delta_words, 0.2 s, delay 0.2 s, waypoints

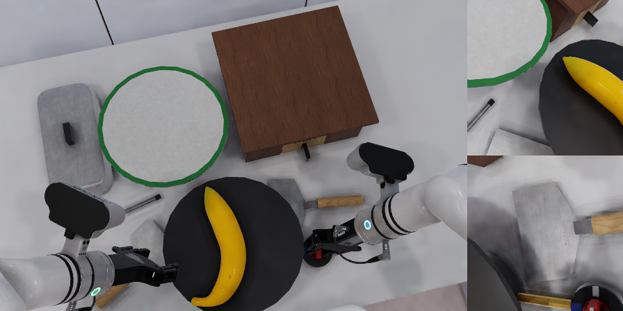R 144 985 174, -43 90 -9, 90 43 -5, 24. L -114 872 134, 42 88 22, 85 -30 -43, 51. Camera 1024, 0 94 33, 100 0 0

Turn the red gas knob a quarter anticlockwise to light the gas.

R tipaway 0 open 1 L left 39 down 40 near 12 tipaway 9 cw 6 open 1
